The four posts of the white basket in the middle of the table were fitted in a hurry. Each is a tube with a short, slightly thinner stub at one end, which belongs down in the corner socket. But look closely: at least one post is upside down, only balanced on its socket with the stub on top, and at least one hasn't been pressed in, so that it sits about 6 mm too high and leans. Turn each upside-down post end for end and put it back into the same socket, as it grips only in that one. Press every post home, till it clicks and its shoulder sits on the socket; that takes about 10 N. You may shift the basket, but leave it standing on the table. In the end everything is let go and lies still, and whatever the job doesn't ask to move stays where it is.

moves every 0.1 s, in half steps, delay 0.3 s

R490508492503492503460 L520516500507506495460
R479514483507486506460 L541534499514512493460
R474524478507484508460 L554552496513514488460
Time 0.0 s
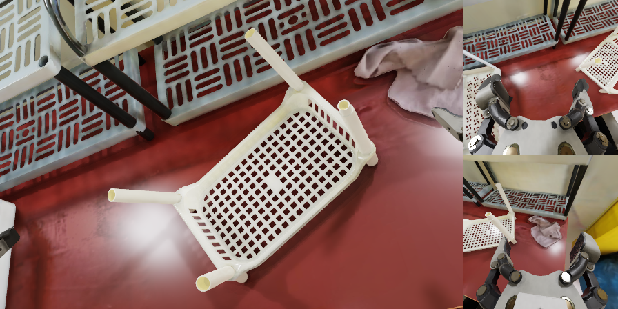C557 R515638327460528587591498542121e524620194 L345628299508554584600499491120e373620180

R470526479507482508472e534484495 L558552496515514487472
R473524482505482505484e548480498 L552546497513512488484
R472526479505480505494 L554548498513514487494e503486476
R467524480508478508500 L557548500517516487500e485484476
R474520488507482508500e546486514 L550548497512516490500
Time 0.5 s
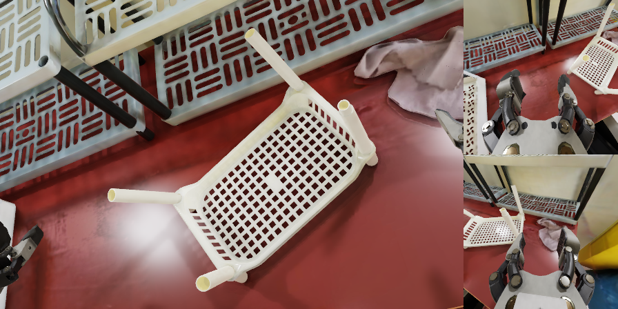C557 R509641324447519583584500554064e527618193 L356636300520541589598495480064e381619177

R471518492507482508500e561482522 L551544499515516489500
R464522486509478506500 L556544504519518488500e469498501
R472520490505482505500 L544536506513512488500e453494498
R470516497507482508500e545492539 L546538504512516490500
R462514498510478508500e555490555 L557540509519520488500
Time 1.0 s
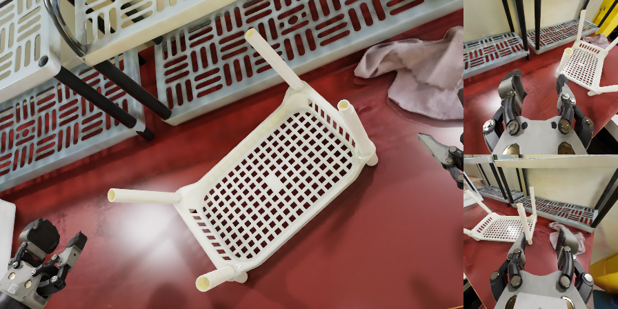C557 R500646319431508571572500570061e539616198 L370646301538520590593489464061e379618175

R470518495505482503500 L541532509513514488500e453504520
R490508500469494528500 L537526510512512490500e441502526
R498502500443498547500e535480518 L543528510516518491500
R500500500450498540500e554464524 L541530509512516490500
R497510495437496545500 L519514508505506495500
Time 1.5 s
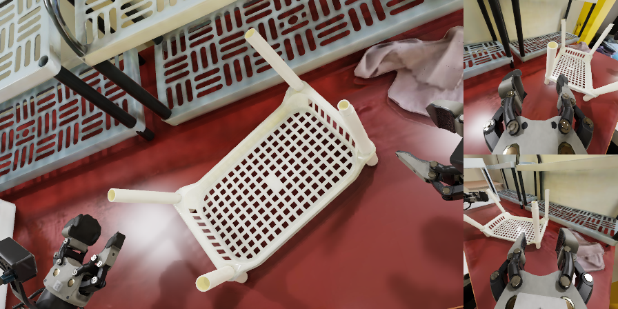C557 R493648319422501562562505578061e547614206 L379653302549505587587487452061e371619178

R497510493419498560500 L505504503e470494506
R495510493407496568500e575432560 Le465488500
R496510491400496574500e569430569 L505502497
R498510491392496582500e557438566
R497508493384496587500e543450557
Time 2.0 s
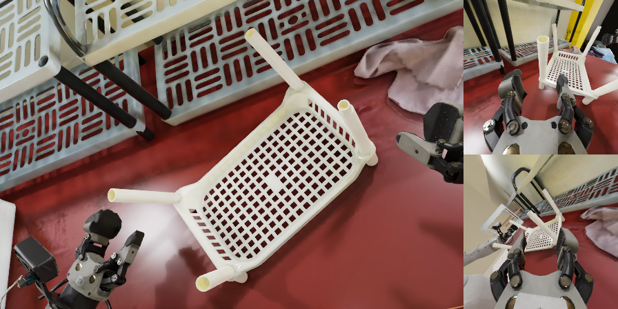C557 R493647319422499562545568558061e557607213 L385657304555497584583487445061e364620184

R499506494379496594500e529464545 Le479494503
R499500494374496599500e518478531 Le475492503
R497494493372498605500e509488516 L502502498
R497488493376500606500
R488490497406500584500
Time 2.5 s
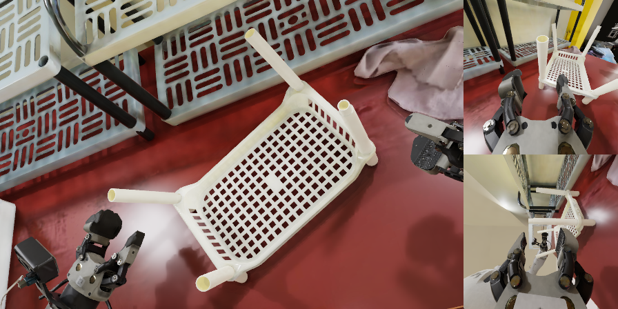C557 R493649319422502562498600495061e566598222 L385657304555497583583487445061e360619184

R481496502441500554500
R478504505467500530500
R482508506470500524500 Le483494502
R485508505470500524500 Le481494502
R487506503473500521500
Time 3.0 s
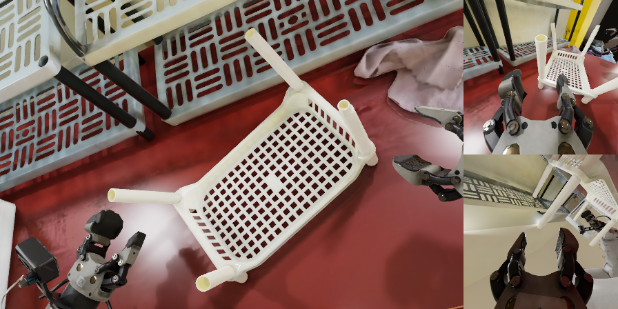C557 R490649318421500561447552433061e566599224 L385657304555497583582487445061e359618184

R491504502483500513500
R491504502482500515500
R489504504475500519500
R491504502482500515500
R492504500485500513500e490512492
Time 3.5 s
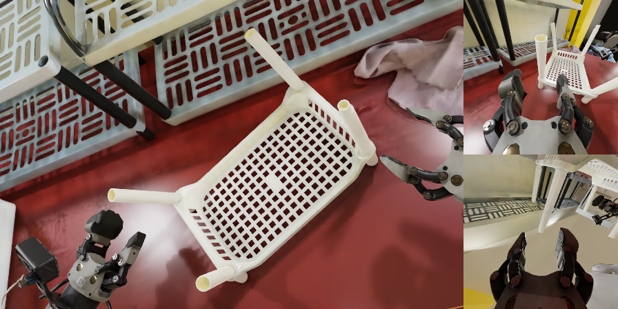C557 R486650319421499561440522423061e564602224 L385657304555497583582487445061e357617184

R491506502478500518500
R497502503485502511500
hold
hold
hold
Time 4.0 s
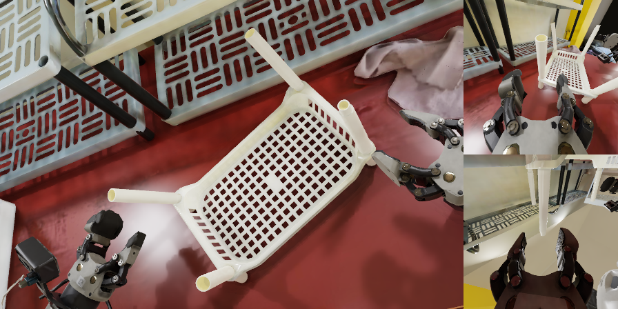C557 R485651320421499562438501421061e561605224 L385657304555497583582487445061e357618185

hold
R481508510500500500490 L513498517500500500490
R464514523500500500490 L526496532500500500490
R452512532500500500494 L537494545502500498494
R449510538 L538494551
R456504531502500502492 L531496544500500498492
R468500526502500502492 L524496532500500498492
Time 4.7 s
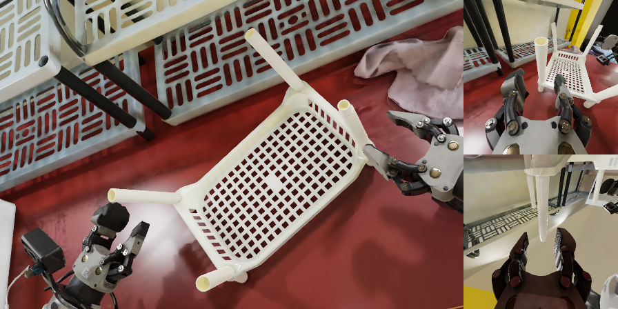C557 R480653323422500562438501422052e559608225 L388657308555497583582487445052e358619187

R483500513500498500460 L513500515500500500460
R493500503500498500460 L505500505500500500460
R498502500500500500469 L502500500500500500469
R500502500500500500480 L502500500500500500481
R500502500500500500480 L502500500500500500481
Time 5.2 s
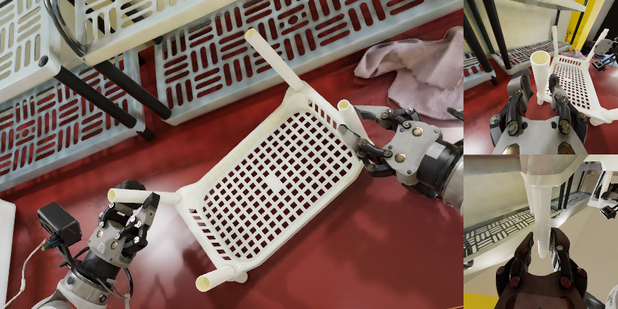C557 R472653329421499562438501421026e553615229 L394656316555496583582487445026e361622193

R500502500500500500480 L502500500500500500481
R500490498503500497490 L507500506492500510490
R498476498508500492490 L514500509483500521490
R500468500520500484490 L515498507480500524490
R500468500529500480490 L515498507480500524490
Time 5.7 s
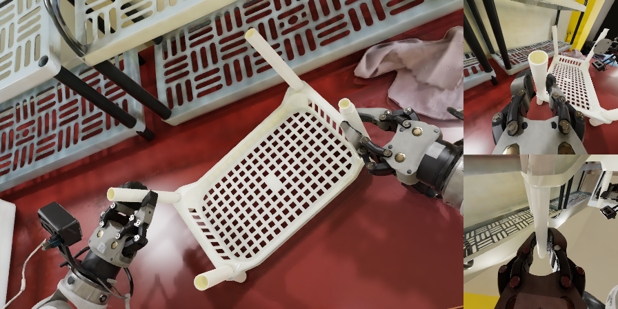C557 R472653329422499562438501422021e553615229 L394656316555498583583488445021e361622193

R500480500554498459490e503496495 L515500507482502525490
R500492500577498439490e500500498 L514500509483502523490
R502496502584500437490 L509504506491500514490
R500496500584500437490 L504506501
R498496498584498437490 L502510498
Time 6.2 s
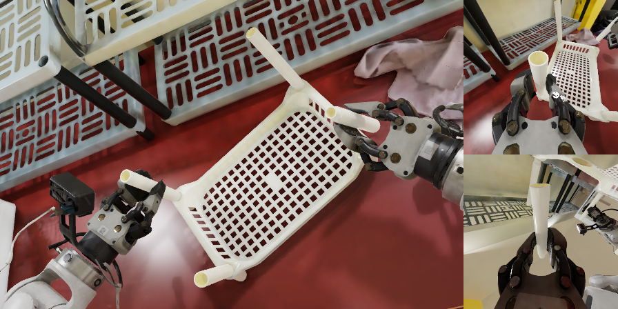C557 R472649328421500561445544429021e556612228 L398656319553524581584496446020e362622192

R498498498584498435490 L500514498
R498498500584500435490e499502496 L500516498
R498496500584500435490e492506488 L499518496
R502494502582500436490 L497520495
R502494502577500441490 L497520495
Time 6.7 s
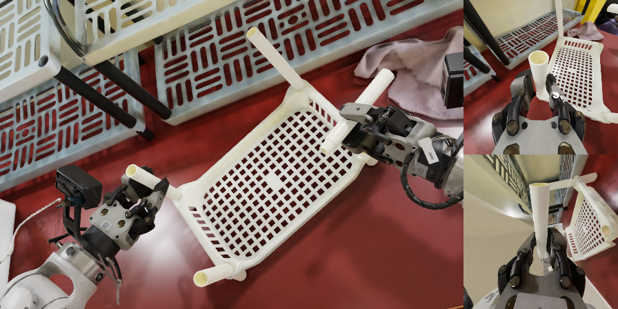C557 R472650328421501561501600501021e557611229 L399657320552527581584499446020e362622192

R500494502546500467490 L498514498
R500496500547500465490 L498514498
R502498500539500470490 L497514495
R500494500546502467490e482516482 L497514495
R500496500539500472490e483514484 L497514495
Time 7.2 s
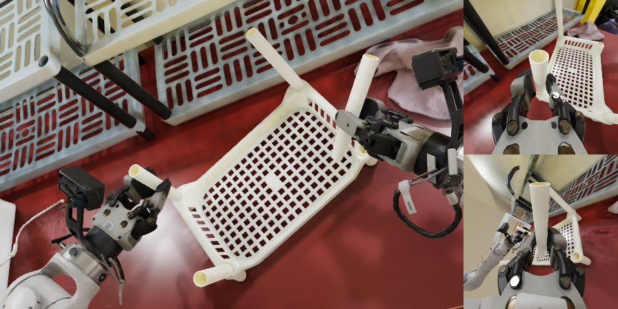C557 R472650329421501561542574553021e555613227 L400658320552527581584499446020e362623193

R502508502527502481490 L497510495
R502522502527502481490 L497506495
R502518502517500489490 L497506495
R502514502515500489490 L497504495
R502514502520500484490 L497502495
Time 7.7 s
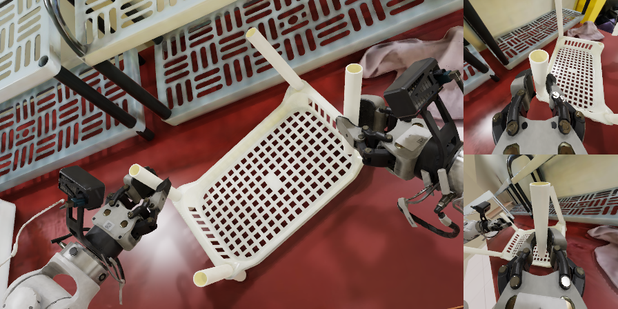C557 R473651329421501561557539573021e552615224 L400658320552527581584499446020e362623193

R500516502518500485490 L497502495
R500512502517502487490 L497502497
R500510502520502486490 L497502497
R500510500517500487490 L497502497
R500508502515500489490
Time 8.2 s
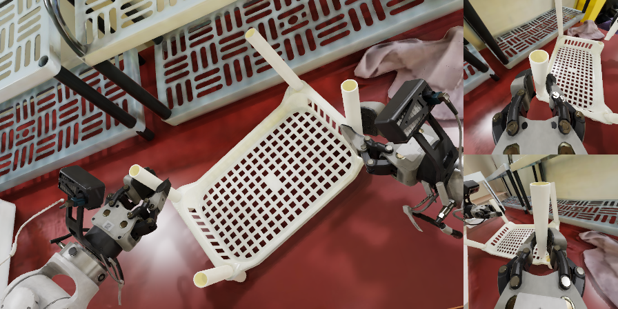C557 R473655329421501561560519577021e550617225 L400658320552528581584499446020e362622193

R500510502515500487490
R500506500510500492490
hold
hold
hold
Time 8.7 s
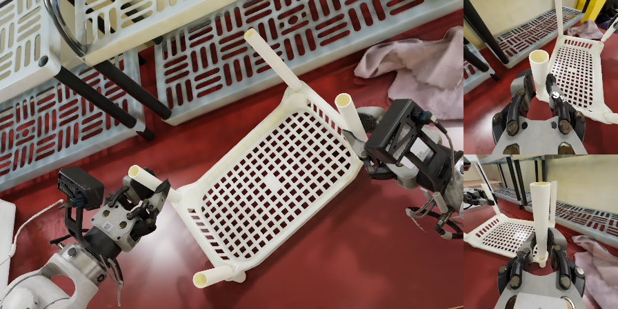C557 R473658329421501562562500579021e549618225 L399658320552528581584499446020e362622192

hold
R498504502
R494510501
R496508501498500498490
R498506500
R500502500
R500504500
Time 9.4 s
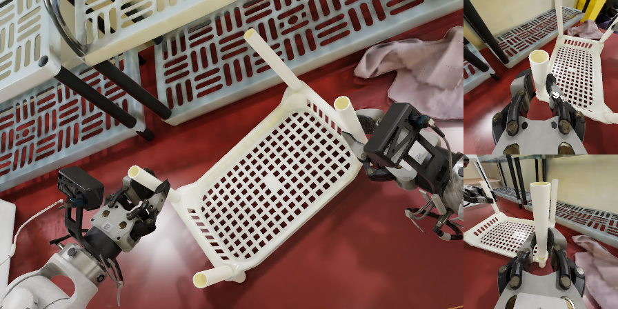C557 R472660329421502562562499579021e549618226 L399658320552528581584499446020e362622192

R500504500
R500504502
R500504502
R498506500
R498508498
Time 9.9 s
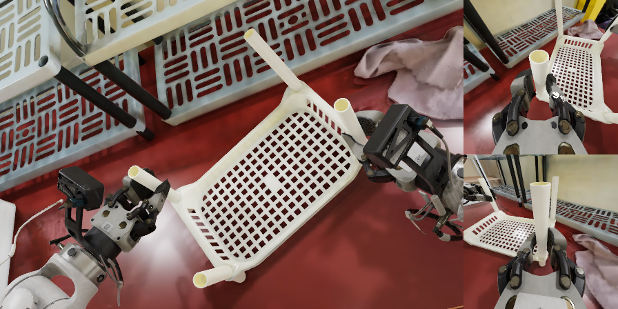C557 R472660329421502562562499579021e549619226 L399658320552528581584499446020e362622192

R500506500
hold
hold
hold
hold
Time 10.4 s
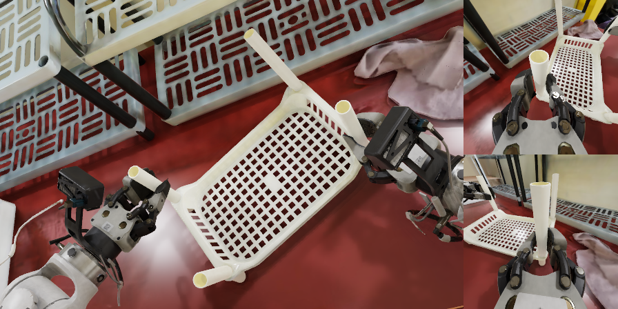C557 R472662330421502562562499579021e548619226 L399658320552528581584499446020e362622192

R498504500
R500512500
R500516500
R500518500
R500518498
R501520496
R501520496
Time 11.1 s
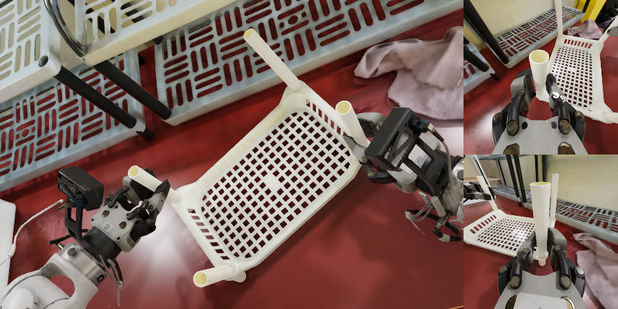C557 R472663330421501562562499579021e547620227 L399658320552528581584499446020e362622192

R501512496
R501508496 L502498500
R501504496 L502496500
R501500496 L502494500
R501496496 L502492500
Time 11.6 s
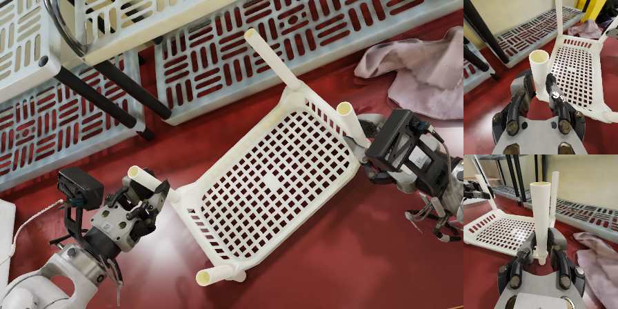C557 R472664330421501562562499579021e546620227 L399658320552528581584499446020e362622192

R500492498 L502492500
R502494500 L500492502
R502496500 L500492502
L502492502
L502492502
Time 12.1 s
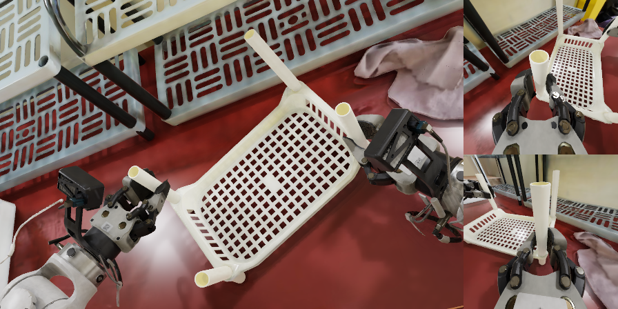C557 R472663330421502562562499579021e547620227 L399658319552529580584499446020e362622192

L502492502
L500494502
L500496502
hold
hold
hold
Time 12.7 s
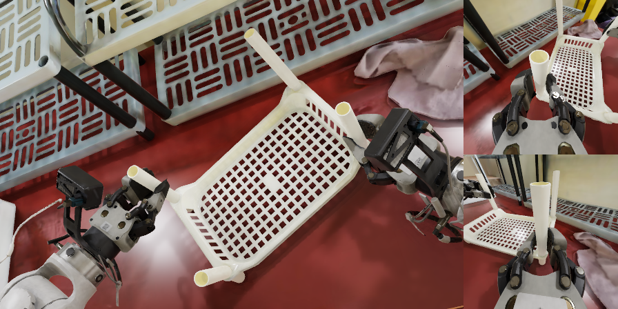C557 R472663329421502562562499579021e547619226 L399657320552529581584499446020e362622192

R502500492500504500490 L500498500500504500490
R502500484500506500490 L500498500500506500490
R501502466500510502490 L498500502500510500490
R503502460500514502490 L500502500500514500490
R499502467498508500490 L498502502500510500490
R497500475500506500490 L500502500500508500490
R501500478500508500490 L502502498500510500490
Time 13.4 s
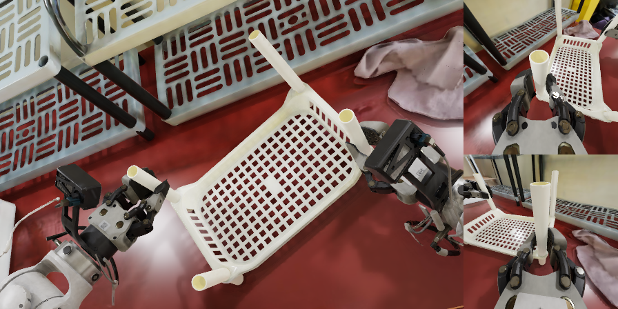C557 R473663326425502567567499575021e548619222 L400657319557528577581498441020e360622194

R499502475500508502490 L500502500500510502490
R498500479500506500490 L500500500500508500490
R499500487
R498502489500502500490
R500502490500504500490 L500504498498504502490
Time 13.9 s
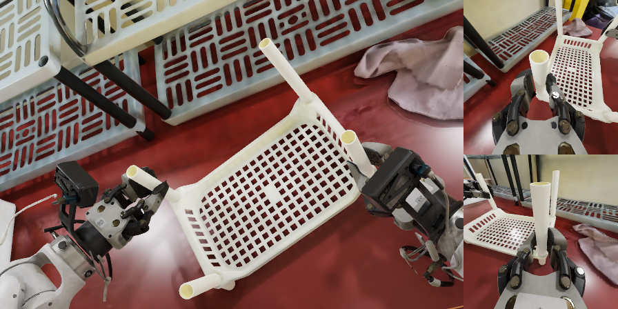C557 R473663319430502572572499570021e548617215 L399657319563528573576498435020e356621197

R499502487500504500490 Le475492511
R499502487500504500490 L500502500500504500490e473490510
R500504492 L500506498
R499504494500502502490 L500506500500504500490
R499504496
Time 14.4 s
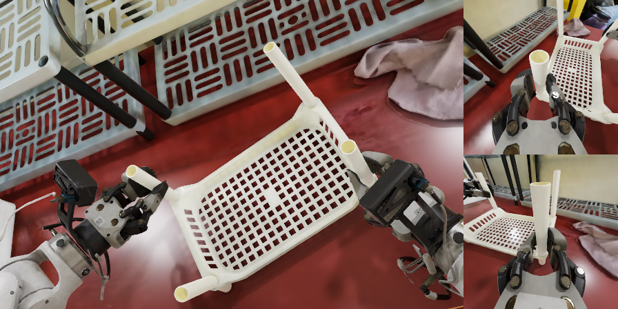C557 R473663317433502574574499567021e547616212 L399657319564528571574498433020e354621198

R499504496
hold
hold
hold
hold
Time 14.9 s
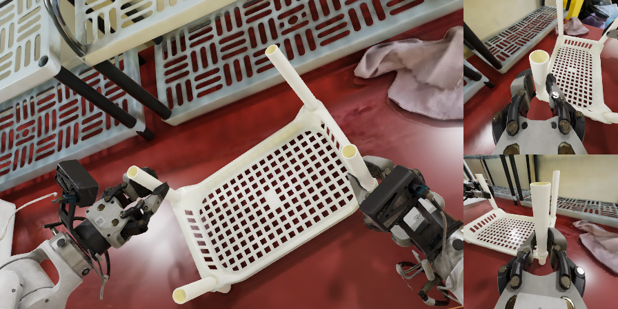C557 R473664316434502575575500566021e547616210 L399658319566528570573498432020e353620199

hold
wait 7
R500500500500500500520 L500500500500500500521
R500500500500500500520 L500500500500500500521
R500500500500500500516 L500500500500500500516
hold
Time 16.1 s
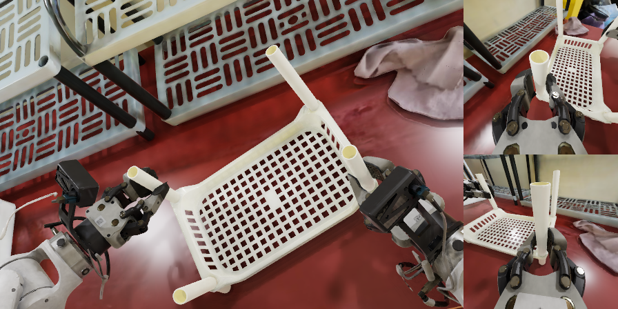C557 R473664316434502575575500566022e547616210 L399658319566528570573498432022e352620199

hold
hold
hold
R522500484498500498521 L484492482500500502521
R542500468498498498521 L467486464502500502521
R562498481491492494512 L465486447507500506513
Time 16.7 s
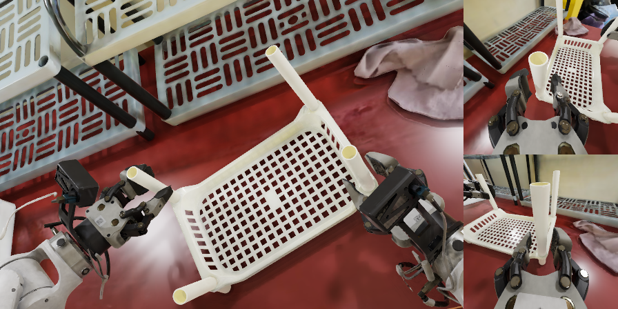C557 R473664316434502575575500566039e548615210 L399658319566528570573498432039e351619198

R568498499486486489500 L473488437510502508500
R570492509488486487500 L479490436510502508500
R551490530488486489500 L496494436511502507500
R537486553486486489500 L513500431511502507500e492464443
R533480565488488489500 L519502431509502506500
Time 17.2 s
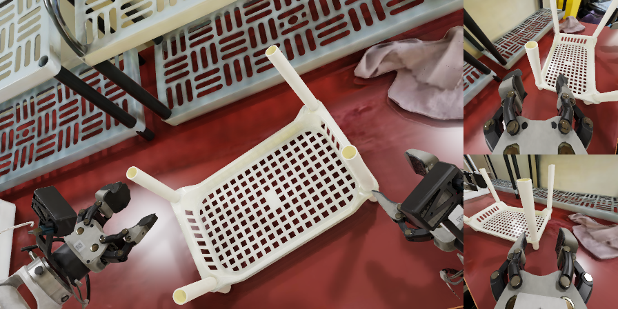C557 R485663312429510570570501571059e556608211 L393654309565526571572506431060e348614189

R513478569492488490500 L525504432505502505500
R495478571492488490500 L529504433505500505500
R486476571492490492500e492520554 L531504435507500506500
R473476566493490492500e484526552 L533504436505502503500
R461476565495492495500 L535504434505502503500
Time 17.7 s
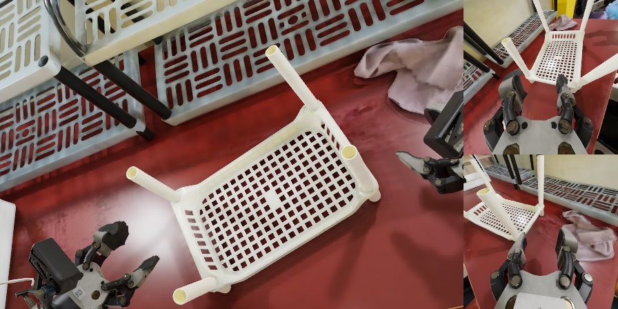C557 R492660326423526558561505579059e563603224 L397653291564523573571518432060e347605175

R458476560495492495500 L535504436505500503500
R449476552495492495500 L535504434505500503500
R443478547495492497500 L533502434505502503500
R442480538495492497500 L530502439503502503500
R463486527497494497500 L521502462
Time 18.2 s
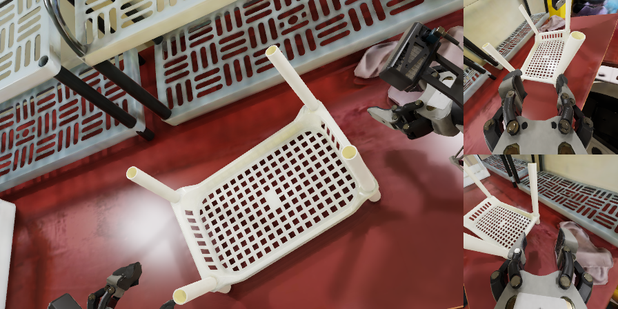C557 R484657339421535550555507583059e559608236 L404653277564521574569526433060e349598166

R468488515498496500500 L510500484
R469494512497496497500 L503498497
R467494509
R475492511498498500500
R478496505
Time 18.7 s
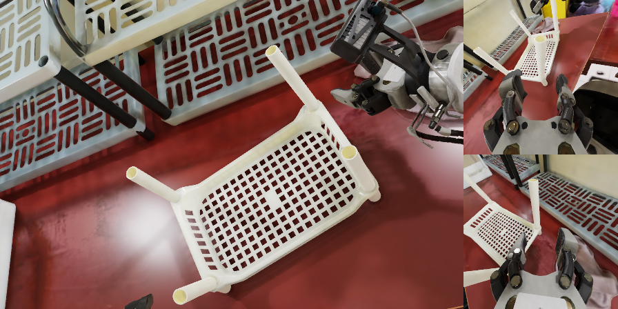C557 R473654346419540544551509585059e554613245 L409654268564521574568529432060e350593161

R484496507500498498500
R487498503
R489496504498498500500
R489498504
R489496504
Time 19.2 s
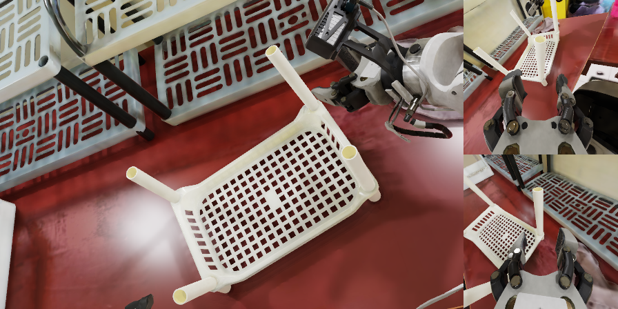C557 R467653347419541542550510586059e551614249 L410654267564521574568529433060e350593160

R489498504
R493498503
hold
hold
hold
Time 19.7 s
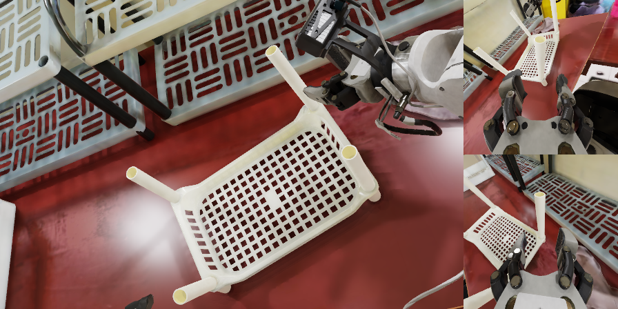C557 R464653348419541541549511587060e549615251 L410654267564521574568529433060e350593161

R484512509498500498491 L513506515502500500491
R464522515498500498491 L528510529502500500491
R449526519500500500494 L540512542500500498494
R446526523 L543512546
R455520519500500500492 L534510540502500498492
R466514515500500500492 L526506530502502498492
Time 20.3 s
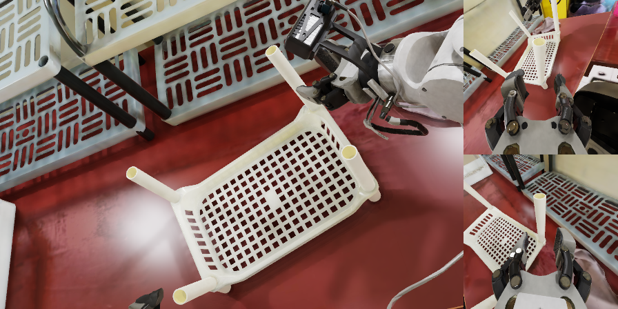C557 R460656350419543541549510587052e545617253 L413655271564520574568529433052e352597162

R483506511502500500460 L515506516500502500460
R495500505502500500460 L505502505500500500460
R502500502500500500470 L502502500500500500469
R500500500500500500481 L502502500500500500481
R500500500500500500481 L502502500500500500481
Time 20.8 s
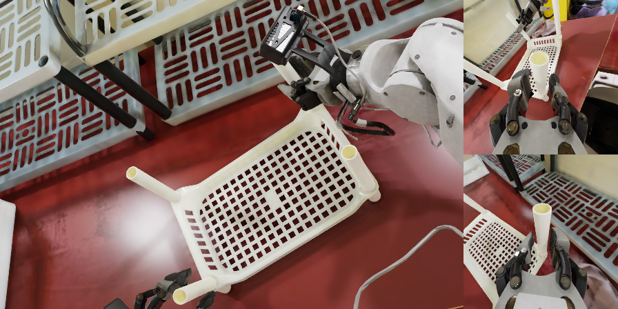C557 R451660354419543541549510587026e538620257 L419657278565519574568529433026e356605167

R500500500500500500481 L502502500498500500481
R503496495508500508490 L497500505489500493490
R508494490517500514490 L493498511478500487490
R514500485519500515490 L488496516476500487490
R516502485517500514490 L488498518476502489490
R514502485517500516490 L487498520476500489490
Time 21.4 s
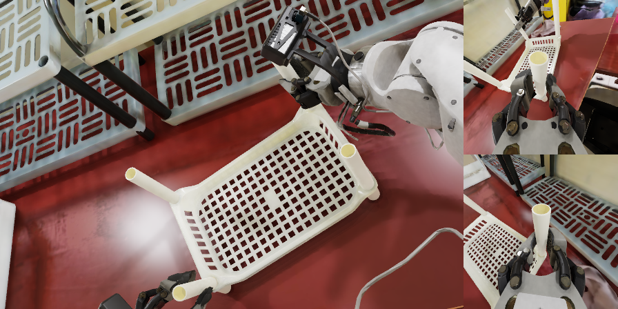C557 R451659353418537543549507587020e538621256 L419657279565521573569522431020e356606167

R516502485519500516490 L487498520478500487490
R510510490510500508490 L491502512487500493490
R505516497 L494508507
R500514498 L498512502
R500518498 L498516502
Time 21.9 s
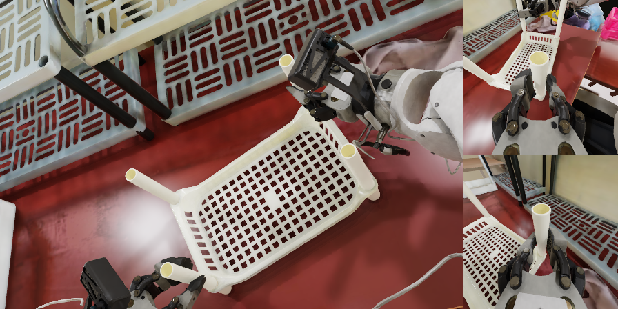C557 R454658350414517548548498588020e539622251 L417656283569528567570498428020e356608170

R500520498 L496518499
R501520496 L496518499
R501520496 L496514499
R501518496 L496512499
R501502496 L496500499
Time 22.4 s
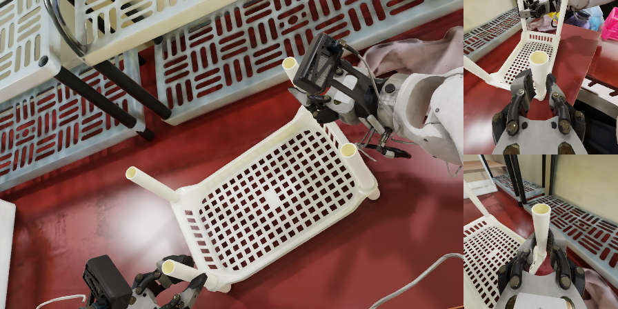C557 R454659351413515548548498588020e539622251 L417658284569527567570498429020e356609171

R501490496 L497490497
R501492496 L497492497
R502494498 L498494500
hold
hold
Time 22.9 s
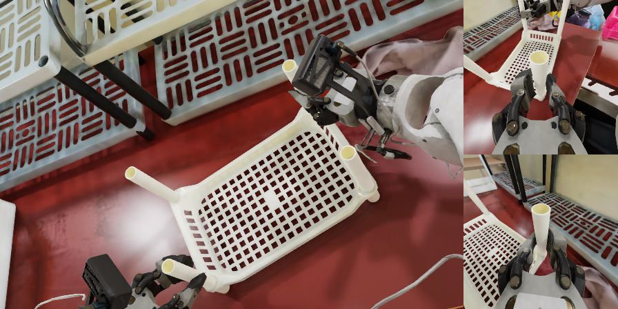C557 R454660350414517547548499588020e539622250 L417657283569528567570498429020e356609171

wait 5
R500504502 L500502500
R500508502 L500506500
R500506502500500500521 L500506500500500500521
R502502502500500500521 L500504500500500500521
R500502500500500500516 L502500500502500500516
R500500500
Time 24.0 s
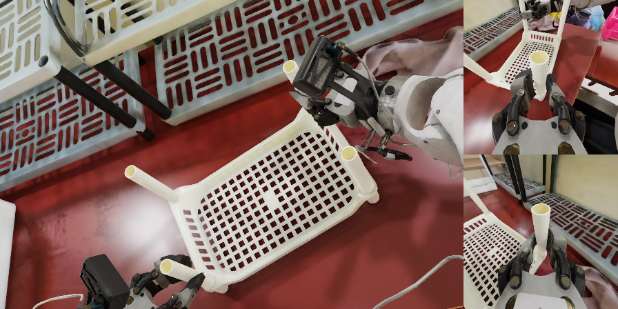C557 R454660350414517547548499588021e539622250 L417657283569528567570498429022e356608171

hold
hold
hold
R512484492500500500521 L490484490500500500521
R526466485500500500521 L478466479500500500521
R542446477500500498512 L464446467500500500513
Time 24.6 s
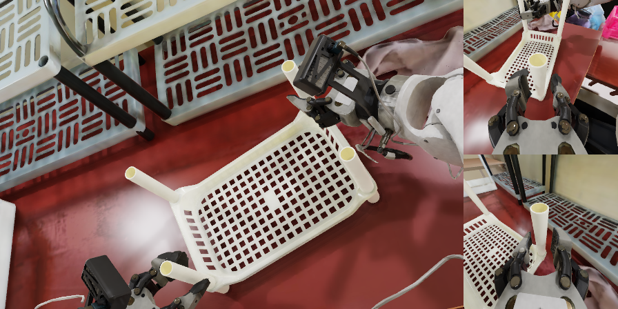C557 R454660350414517548548499588039e541621249 L417658283569528567570499429039e355607169

R550436470 L458436458
R554432469 L457432456
R554434469 L457432454
R533462481 L474460472
R510490492 L492490488
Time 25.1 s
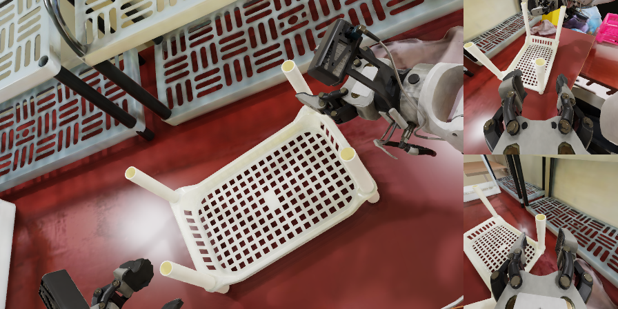C557 R464646345414517548548499588059e549617244 L408644276569527567570498429060e351597163

R499504496
hold
hold
hold
hold
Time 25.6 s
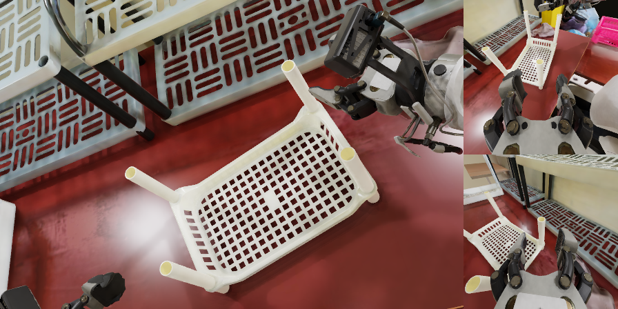C557 R469641342414517548548498588059e556612241 L405639272569528567570498429060e349589159

hold
hold
hold
hold
hold
